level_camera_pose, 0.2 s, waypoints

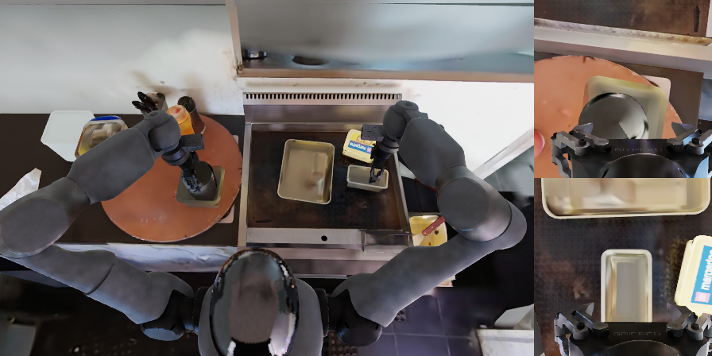R 347 981 487, -1 100 0, 19 0 98, 94. L -244 943 449, 13 99 6, 13 4 -99, 102. Camera 1182, -2 90 43, 100 2 0
R587745372499600500519500598094 L439736362513599506513504401102

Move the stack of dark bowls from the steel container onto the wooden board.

R587745372499600500519500598093 L440736365510599504519502402102
